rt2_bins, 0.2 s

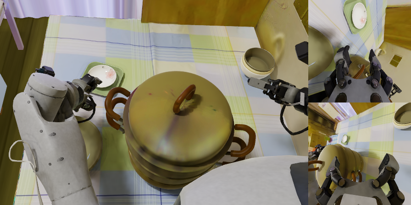R 430 -170 262, 73 42 -53, 12 -85 -51, 121. L 493 274 151, 61 -34 -71, 57 -42 70, 54. Camera -4 200 852, 54 -12 -83, -7 -99 10

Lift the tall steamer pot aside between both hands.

0 126 135 131 139 131 130 0 119 127 140 127 122 120 129
